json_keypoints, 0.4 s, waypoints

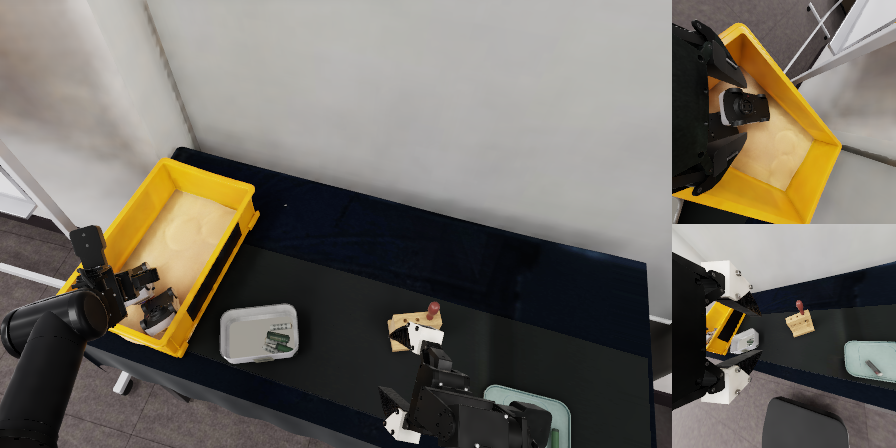R 438 8 228, 40 37 -84, -90 -3 -44, 83. L 475 592 111, 46 36 -81, 62 -79 0, 82. Camera 179 20 1058, 51 17 -84, 31 -95 0
{"right": {"points": [390.1, -37.2, 328.9, 483.8, 9.2, 250.6, 391.4, 5.8, 205.7]}, "left": {"points": [419.1, 548.4, 208.5, 506.2, 551.5, 111.4, 443.0, 631.9, 111.2]}}

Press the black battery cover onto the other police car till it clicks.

{"right": {"points": [390.2, -37.2, 328.9, 483.6, 9.2, 250.5, 391.5, 5.9, 205.7]}, "left": {"points": [410.5, 541.9, 227.7, 497.8, 545.0, 130.7, 434.5, 625.9, 130.7]}}
